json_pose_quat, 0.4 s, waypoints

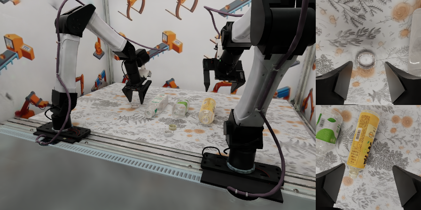R 303 -213 149, 68 24 -70, 32 -95 -1, 94. L 346 177 38, 37 -5 -93, -10 -100 1, 64. Camera -505 -263 358, 88 34 -34, 36 -93 0
{"right": {"position": [0.303, -0.213, 0.149], "rotation": [0.069, -0.909, -0.149, -0.383], "gripper": 0.094}, "left": {"position": [0.346, 0.177, 0.038], "rotation": [0.015, 0.980, -0.047, 0.190], "gripper": 0.064}}

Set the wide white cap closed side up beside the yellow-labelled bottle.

{"right": {"position": [0.306, -0.214, 0.153], "rotation": [0.062, -0.906, -0.146, -0.392]}, "left": {"position": [0.344, 0.181, 0.015], "rotation": [0.008, 0.985, -0.049, 0.164]}}
